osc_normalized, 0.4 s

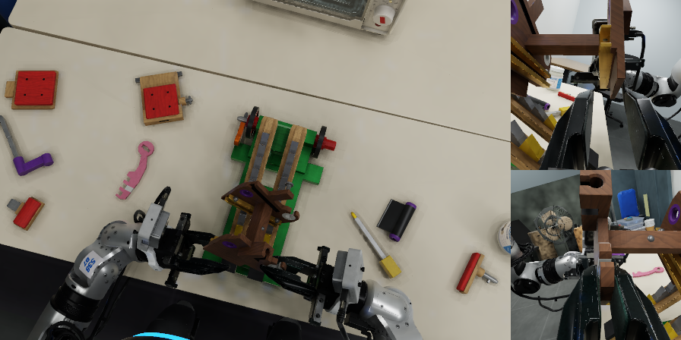R 191 -48 161, 11 98 18, 96 -5 -27, 7. L 190 14 137, 5 -94 33, -96 5 28, 23. Camera 143 -40 808, 25 6 -97, 23 -97 0

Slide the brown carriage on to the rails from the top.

[0.000, 0.000, 0.000, 0.000, 0.000, 0.000, 1.00, 0.004, -0.043, 0.013, 0.000, 0.000, 0.000, 0.42]
